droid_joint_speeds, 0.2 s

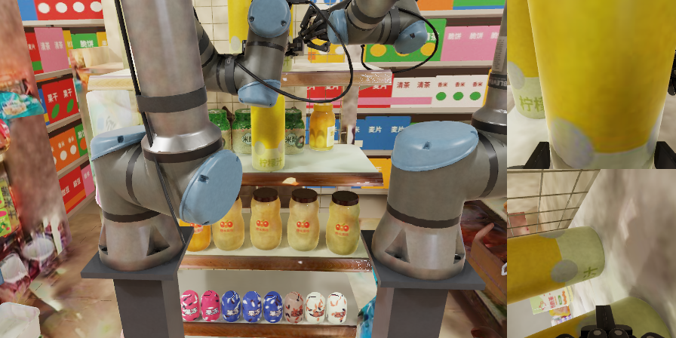R joints -76 -91 -121 -10 144 63, 486 -43 345, 24 88 -42, -26 -35 -90, 1. L joints -119 -84 -143 28 118 -8, 415 12 317, 96 -1 -26, -2 -100 0, 88. Camera -574 -11 380, 93 8 -36, 7 -100 -2

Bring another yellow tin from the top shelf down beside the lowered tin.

[0.02, -0.01, 0.00, 0.03, -0.02, 0.02, 1.00, 0.02, -0.01, 0.01, 0.00, -0.02, 0.01, 0.00]
